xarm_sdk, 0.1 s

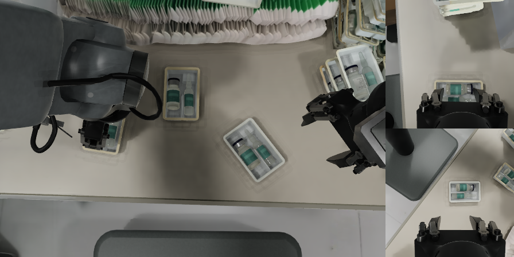R 412 -170 136, 5 17 -98, 80 59 14, 60. L 462 162 26, 3 22 -97, 99 -14 0, 60. Camera 288 -3 714, 23 1 -97, 1 -100 -1
right.set_servo_cartesian([411.5, -170.2, 135.8, 171.8, -5.9, 127.2])
right.set_gripper_position(568)
left.set_servo_cartesian([462.2, 162.3, 26.4, -179.8, -12.8, 81.6])
left.set_gripper_position(573)

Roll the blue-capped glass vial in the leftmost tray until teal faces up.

right.set_servo_cartesian([411.6, -170.2, 135.8, 171.8, -5.9, 127.2])
left.set_servo_cartesian([462.3, 162.2, 26.4, -179.8, -12.8, 81.6])
left.set_gripper_position(559)
